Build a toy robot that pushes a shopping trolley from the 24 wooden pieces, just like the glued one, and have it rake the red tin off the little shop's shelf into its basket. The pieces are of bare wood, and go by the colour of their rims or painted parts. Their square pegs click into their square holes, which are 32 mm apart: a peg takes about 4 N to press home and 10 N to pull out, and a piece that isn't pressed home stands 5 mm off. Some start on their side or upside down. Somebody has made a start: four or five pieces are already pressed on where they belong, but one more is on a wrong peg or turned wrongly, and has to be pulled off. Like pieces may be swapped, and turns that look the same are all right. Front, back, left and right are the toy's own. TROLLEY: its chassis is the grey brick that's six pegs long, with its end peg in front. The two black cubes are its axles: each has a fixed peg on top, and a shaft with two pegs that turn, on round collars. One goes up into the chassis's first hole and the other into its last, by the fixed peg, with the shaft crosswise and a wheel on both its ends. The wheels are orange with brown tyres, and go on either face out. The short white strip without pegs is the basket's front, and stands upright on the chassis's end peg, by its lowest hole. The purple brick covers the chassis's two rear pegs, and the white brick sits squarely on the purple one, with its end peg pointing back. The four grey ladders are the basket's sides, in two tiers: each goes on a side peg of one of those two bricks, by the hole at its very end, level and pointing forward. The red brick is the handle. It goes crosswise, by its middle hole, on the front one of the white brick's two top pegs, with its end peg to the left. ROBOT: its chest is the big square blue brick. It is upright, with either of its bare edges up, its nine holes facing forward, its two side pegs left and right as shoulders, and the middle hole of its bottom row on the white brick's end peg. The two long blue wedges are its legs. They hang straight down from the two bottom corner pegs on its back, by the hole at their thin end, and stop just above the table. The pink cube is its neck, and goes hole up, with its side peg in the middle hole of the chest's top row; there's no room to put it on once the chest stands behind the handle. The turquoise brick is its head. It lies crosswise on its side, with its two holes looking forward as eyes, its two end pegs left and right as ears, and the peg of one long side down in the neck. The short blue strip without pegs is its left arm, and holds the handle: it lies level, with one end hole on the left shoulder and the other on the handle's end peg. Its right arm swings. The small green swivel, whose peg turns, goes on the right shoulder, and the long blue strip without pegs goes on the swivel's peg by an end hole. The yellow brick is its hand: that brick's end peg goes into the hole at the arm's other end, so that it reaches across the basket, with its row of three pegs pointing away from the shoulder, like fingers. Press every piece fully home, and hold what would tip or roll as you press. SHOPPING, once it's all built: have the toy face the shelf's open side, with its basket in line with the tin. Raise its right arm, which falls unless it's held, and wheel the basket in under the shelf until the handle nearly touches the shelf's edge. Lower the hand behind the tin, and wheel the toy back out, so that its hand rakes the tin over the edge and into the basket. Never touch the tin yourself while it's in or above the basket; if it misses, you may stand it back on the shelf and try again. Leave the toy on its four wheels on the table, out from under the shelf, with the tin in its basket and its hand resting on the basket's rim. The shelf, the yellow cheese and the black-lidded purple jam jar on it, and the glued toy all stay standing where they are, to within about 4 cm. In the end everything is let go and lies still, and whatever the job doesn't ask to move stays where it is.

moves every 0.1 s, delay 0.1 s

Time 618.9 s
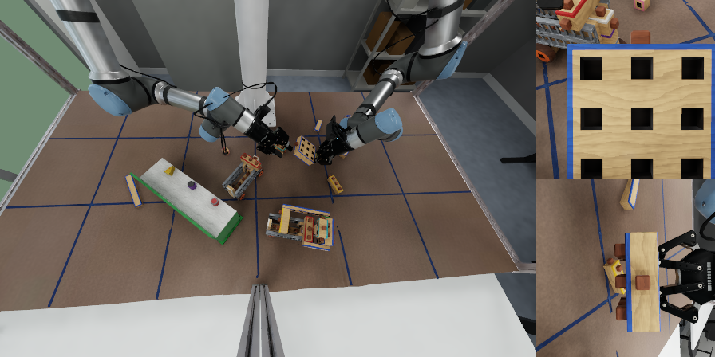C565 R526636341580555474555417494058 L559659348446584505525510596032

L496498502
L495498502
L496498502
L497498501
L498498501
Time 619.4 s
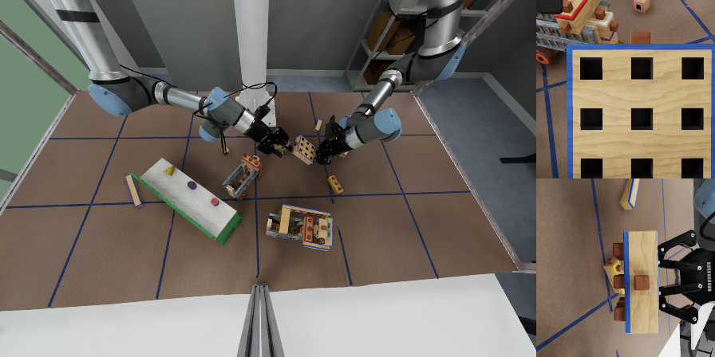C565 R526636341580555474555417494058 L558659348446584506525510596032

L499498501
hold
hold
hold
hold
